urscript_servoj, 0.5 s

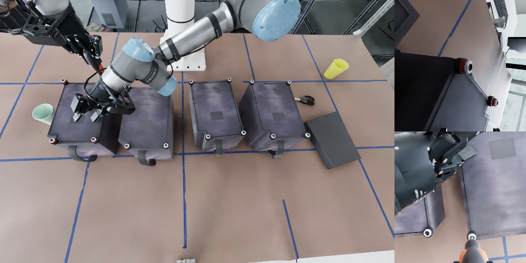R joints 43 -74 137 -116 121 66, 343 -298 280, -3 3 -100, -15 -99 -2, 34. L joints -23 -170 -35 -163 -90 -117, 517 -334 192, 38 -73 -57, 37 -44 81, 55. Camera 807 9 705, -40 7 -91, 6 100 5
servoj([0.7455, -1.2911, 2.3826, -2.0251, 2.1056, 1.1464]) # right
rq_move(158) # right
servoj([-0.4083, -2.9587, -0.6147, -2.8436, -1.5642, -2.0446]) # left
rq_move(95) # left

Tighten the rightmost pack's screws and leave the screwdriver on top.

servoj([0.7375, -1.3281, 2.3987, -1.9642, 2.0773, 2.0420]) # right
rq_move(226) # right
servoj([-0.4091, -2.9544, -0.6200, -2.8375, -1.5665, -2.0446]) # left
rq_move(94) # left
